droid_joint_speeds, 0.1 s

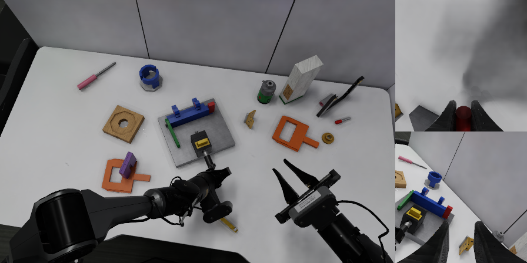R joints -10 66 -24 -77 -54 28, 292 -193 267, 74 65 -20, 66 -63 40, 21. L joints -57 121 -69 58 18 38, 312 -58 33, 47 -28 -84, -44 75 -50, 12. Camera 101 -46 870, 38 6 -92, 16 -99 0

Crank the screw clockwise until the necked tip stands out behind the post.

[0.00, 0.00, 0.00, 0.00, 0.00, 0.00, 0.79, 0.01, 0.01, -0.01, -0.01, 0.00, 0.02, 1.00]
